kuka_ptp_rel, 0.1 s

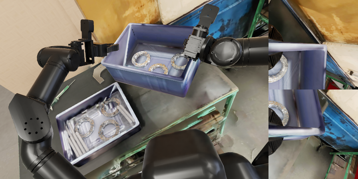R joints 44 -132 -64 -121 -171 -22 -81, 521 -210 269, 57 -25 -78, -61 -77 -20, 21. L joints 50 149 53 -66 118 38 -17, 689 139 270, 58 -52 -62, -60 -79 11, 18. Camera -3 -1 875, 56 12 -82, -16 -95 -25

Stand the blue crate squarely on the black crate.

R: PTP_REL {A1 0.05, A2 -0.56, A3 -0.04, A4 -0.06, A5 0.01, A6 -0.33, A7 -0.05}
R: GRIP(0.0)
L: PTP_REL {A1 -0.64, A2 -1.10, A3 -0.05, A4 -1.52, A5 0.24, A6 0.13, A7 1.16}
L: GRIP(0.0)
